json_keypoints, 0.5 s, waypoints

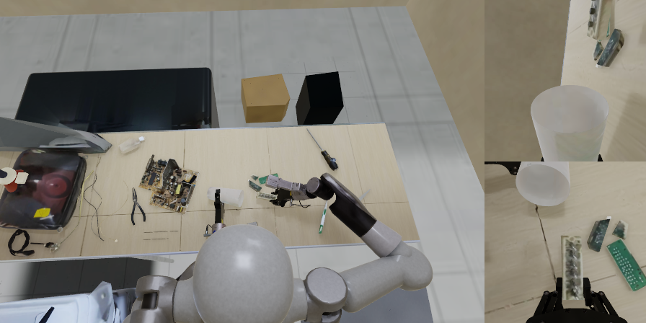R 365 -148 82, 12 54 -83, 97 -24 -1, 27. L 375 84 70, 97 2 -24, -23 -16 -96, 62. Camera 67 -2 1179, 39 -1 -92, -1 -100 1
{"right": {"points": [350.5, -213.4, 181.7, 342.5, -142.8, 82.2, 388.1, -154.1, 81.6]}, "left": {"points": [258.8, 82.1, 98.9, 365.7, 77.3, 30.9, 384.9, 90.8, 109.6]}}

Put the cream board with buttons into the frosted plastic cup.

{"right": {"points": [313.0, -159.1, 217.3, 318.5, -97.0, 114.3, 337.8, -102.1, 114.2]}, "left": {"points": [258.8, 81.9, 98.9, 370.4, 80.5, 50.1, 380.1, 87.4, 90.0]}}
